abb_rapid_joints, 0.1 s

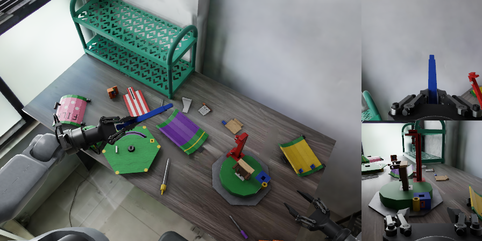R joints -41 50 -8 58 36 20 -60, 519 -114 65, 31 92 -26, 95 -32 0, 70. L joints 107 -37 -60 -90 -43 -41 41, 395 425 280, 82 -57 3, -52 -76 -40, 16. Camera 62 53 1073, 43 28 -86, 54 -84 0
T_ROB_R: MoveAbsJ [-40.9,50.5,-8.1,57.7,35.8,20.0,-59.8], vmax, fine, tool0;
T_ROB_R: g_MoveTo 69.6;
T_ROB_L: MoveAbsJ [107.4,-36.8,-59.6,-90.4,-42.7,-41.4,40.5], vmax, fine, tool0;
T_ROB_L: g_MoveTo 15.9;

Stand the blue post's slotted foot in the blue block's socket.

T_ROB_R: g_MoveTo 70.3;
T_ROB_L: MoveAbsJ [102.7,-38.0,-58.6,-90.1,-39.6,-41.7,43.7], vmax, fine, tool0;
T_ROB_L: g_MoveTo 0.0;
